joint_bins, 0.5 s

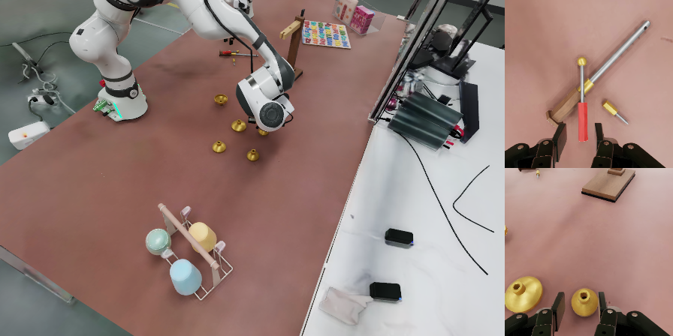R joints 13 38 -16 -98 51 104 -140, 582 -371 94, -27 66 -71, 93 37 0, 41. L joints -33 9 -38 -143 9 153 -153, 154 72 99, 0 -4 -100, 97 -25 1, 37. Camera 848 -1136 859, -22 56 -80, 89 45 7

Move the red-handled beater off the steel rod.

128 128 128 128 128 128 128 118 103 138 155 129 134 138 124 107
